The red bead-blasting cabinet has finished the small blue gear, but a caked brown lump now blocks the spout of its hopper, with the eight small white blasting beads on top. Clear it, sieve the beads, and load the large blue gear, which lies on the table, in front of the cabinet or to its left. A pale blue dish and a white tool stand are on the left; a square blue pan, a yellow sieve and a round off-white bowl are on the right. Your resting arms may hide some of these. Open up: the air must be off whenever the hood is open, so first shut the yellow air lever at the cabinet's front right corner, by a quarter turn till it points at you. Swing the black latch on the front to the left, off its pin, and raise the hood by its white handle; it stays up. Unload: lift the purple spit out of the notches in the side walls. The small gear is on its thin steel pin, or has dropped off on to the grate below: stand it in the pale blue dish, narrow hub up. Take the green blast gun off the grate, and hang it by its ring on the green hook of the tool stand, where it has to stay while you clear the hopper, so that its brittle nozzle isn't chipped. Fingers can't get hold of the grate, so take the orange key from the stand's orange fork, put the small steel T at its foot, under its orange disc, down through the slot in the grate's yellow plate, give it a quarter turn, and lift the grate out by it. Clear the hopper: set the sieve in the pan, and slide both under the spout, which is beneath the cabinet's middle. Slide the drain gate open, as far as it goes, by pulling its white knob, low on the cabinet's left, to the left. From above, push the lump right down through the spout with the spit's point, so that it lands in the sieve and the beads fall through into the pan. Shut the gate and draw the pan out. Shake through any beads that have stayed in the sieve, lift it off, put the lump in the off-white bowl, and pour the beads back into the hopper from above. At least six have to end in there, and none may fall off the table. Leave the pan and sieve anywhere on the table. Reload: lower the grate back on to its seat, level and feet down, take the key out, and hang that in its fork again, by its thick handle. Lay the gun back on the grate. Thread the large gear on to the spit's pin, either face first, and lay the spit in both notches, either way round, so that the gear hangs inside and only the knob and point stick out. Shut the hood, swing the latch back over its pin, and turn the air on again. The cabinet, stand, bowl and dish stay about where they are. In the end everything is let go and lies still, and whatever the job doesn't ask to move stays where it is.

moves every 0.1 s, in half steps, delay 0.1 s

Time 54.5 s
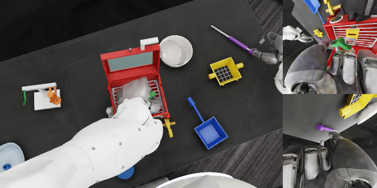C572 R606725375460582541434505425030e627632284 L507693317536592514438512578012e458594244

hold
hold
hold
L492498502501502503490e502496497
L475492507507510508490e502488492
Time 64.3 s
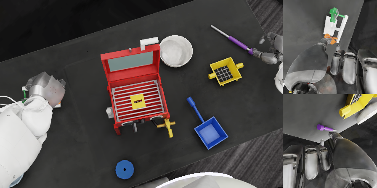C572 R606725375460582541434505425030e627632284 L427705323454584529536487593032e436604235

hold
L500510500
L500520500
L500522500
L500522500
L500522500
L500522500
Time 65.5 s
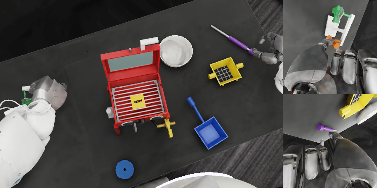C572 R606725375460582541434505425030e627632284 L427712323455584529535487593018e436607236

L500490500
L500482500
L505472471
L509462440500498500490
L525456452
L544456468500496500490
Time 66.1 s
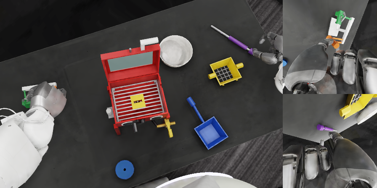C572 R606725375460582541434505425030e627632284 L430705314455584529534487593018e436599231

L554456474
L559456478500498500490
L534476489
L505494499
hold
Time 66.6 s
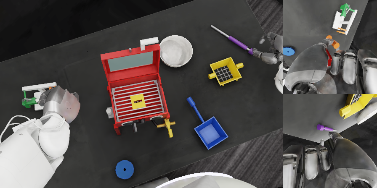C572 R606725375460582541434505425031e627632284 L441697310454585528533487594018e439590227

hold
L518484513502498501490e510494503
L569446540503496502490e529480510
L626412554504494500490e550466513
L655406539e562460513
L650422512497500501490e560466509
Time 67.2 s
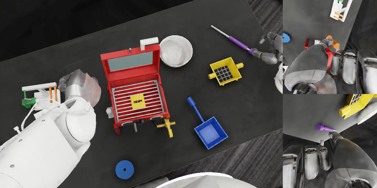C572 R606725375460582541434505425031e627632284 L465681318453584528529485595018e446586228

L600452498495502501490e541478505
L539484497e517492503
L507498500
hold
hold
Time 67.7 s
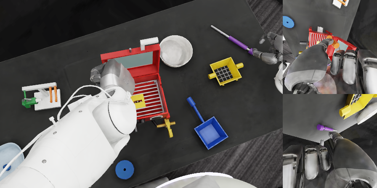C572 R606725375460582541434505425031e627632284 L477675318453584526530487595018e454584232

hold
L522518501e508510518
L574558503e528536555
L612584498e543556578
L594568489e537550560
L541528493e516522525
L507504500
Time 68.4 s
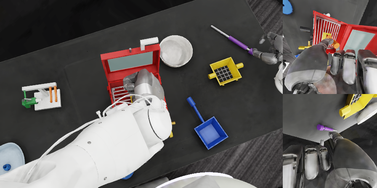C572 R606725375460582541434505425031e627632284 L497689318453584526530487595018e460591242

hold
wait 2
L500504500
L498506499
L499506497500498500490
L501506498
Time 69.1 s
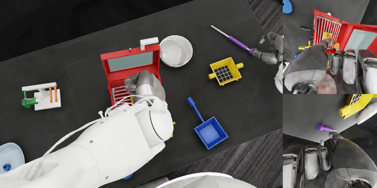C572 R606725375460582541434505425031e627632284 L496690317453584526529487595018e459592243

L501508498e483518506
L501508498502498501490e481520505
L498506499
L498506499
L500506500
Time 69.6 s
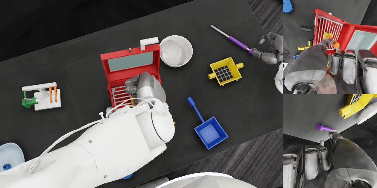C572 R606725375460582541434505425031e627632284 L496692317452584526528487595018e457595244

L500508500
L500506500e489512503
L500504500e486514504
L500506500
L500504500
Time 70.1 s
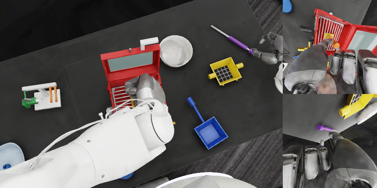C572 R606725375460582541434505425031e627632284 L496693317452584526528487595018e456597245

L500504500
L500506500
L500506500
L500506500e489514503
L502508501e489516503
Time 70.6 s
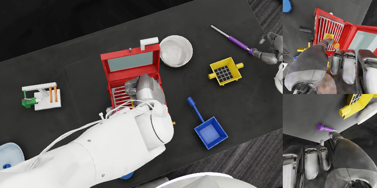C572 R606725375460582541434505425031e627632284 L497694317452584526528487595018e456598245

L500506500
hold
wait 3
L500500500500516500490
L500500500500532500490
L498500499500534500490
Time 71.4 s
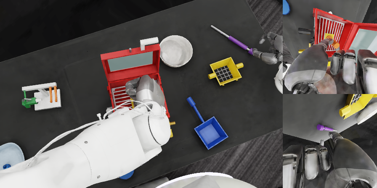C572 R606725375460582541434505425031e627632284 L497695317456584532540487591018e453599244

L498500499500536500490
L500498500500536500490e471502483
L498498499500534500490e470504485
L498500499499536497490
L500500500498536499490
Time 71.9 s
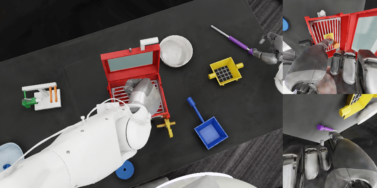C572 R606725375460582541434505425031e627632284 L497695317470584545569486572018e447598240

L497500501500534500490
L497500501500536500490
L498500499500536500490
L498500499500536500490
L498500499500536500490
